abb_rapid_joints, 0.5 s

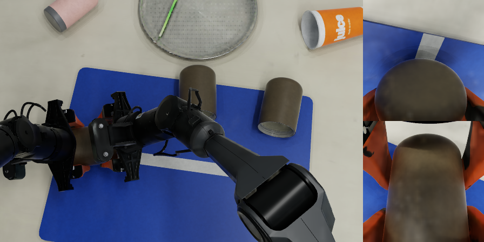R joints 37 132 -89 58 37 -111, 303 143 49, -1 65 -76, 93 28 23, 75. L joints -15 95 -38 -35 23 -85, 291 191 47, 29 -26 -92, 94 26 22, 75. Camera -12 -42 993, 37 4 -93, 11 -99 0
T_ROB_R: MoveAbsJ [36.7,132.3,-89.0,58.2,36.7,-111.0], vmax, fine, tool0;
T_ROB_R: g_MoveTo 75.1;
T_ROB_L: MoveAbsJ [-15.0,94.9,-38.1,-35.5,23.1,-84.6], vmax, fine, tool0;
T_ROB_L: g_MoveTo 74.7;

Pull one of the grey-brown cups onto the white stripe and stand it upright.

T_ROB_R: MoveAbsJ [36.7,132.2,-89.0,58.3,36.6,-111.2], vmax, fine, tool0;
T_ROB_R: g_MoveTo 59.9;
T_ROB_L: MoveAbsJ [-15.1,94.6,-38.0,-35.5,22.7,-84.5], vmax, fine, tool0;
T_ROB_L: g_MoveTo 99.3;
